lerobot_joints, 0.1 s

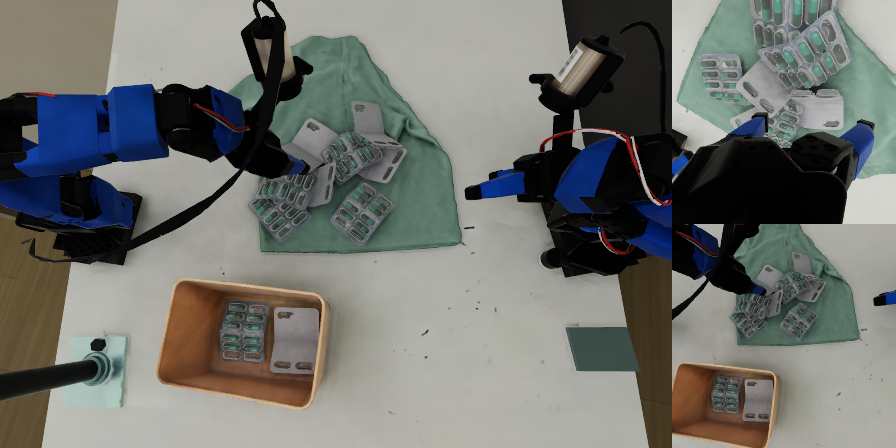R joints 37 -100 80 76 45, 51 -184 72, 23 52 -82, 35 -83 -43, 114. L joints -21 2 11 49 125, 72 50 85, 12 -46 -88, 71 66 -25, 71. Camera -108 -38 498, 23 7 -97, 3 -100 -7
{"right_j1.pos": 37.2, "right_j2.pos": -99.9, "right_j3.pos": 79.8, "right_j4.pos": 75.9, "right_j5.pos": 45.1, "right_grip.pos": 100, "left_j1.pos": -21.3, "left_j2.pos": 1.6, "left_j3.pos": 11.0, "left_j4.pos": 48.6, "left_j5.pos": 124.6, "left_grip.pos": 62}

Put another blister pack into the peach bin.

{"right_j1.pos": 37.2, "right_j2.pos": -99.9, "right_j3.pos": 79.8, "right_j4.pos": 75.9, "right_j5.pos": 45.1, "right_grip.pos": 100, "left_j1.pos": -22.8, "left_j2.pos": 3.4, "left_j3.pos": 12.9, "left_j4.pos": 47.5, "left_j5.pos": 125.5, "left_grip.pos": 62}
